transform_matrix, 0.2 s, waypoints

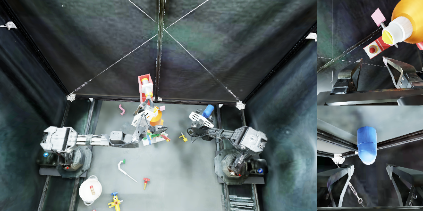R 309 -318 98, 70 -43 -58, 55 83 5, 60. L 226 53 395, 96 -13 -23, -14 48 -87, 61. Camera -207 7 1226, 44 -2 -90, 4 -100 4
right matrix: -0.460 0.550 0.697 0.309 0.351 0.834 -0.426 -0.318 -0.815 0.048 -0.577 0.098; gripper: 0.060
left matrix: -0.224 -0.141 0.964 0.226 -0.867 0.480 -0.132 0.053 -0.445 -0.866 -0.230 0.395; gripper: 0.061

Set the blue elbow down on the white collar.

right matrix: -0.413 0.530 0.741 0.311 0.257 0.848 -0.464 -0.327 -0.874 -0.001 -0.486 0.086; gripper: 0.062
left matrix: -0.228 -0.149 0.962 0.226 -0.867 0.481 -0.131 0.051 -0.443 -0.864 -0.239 0.392
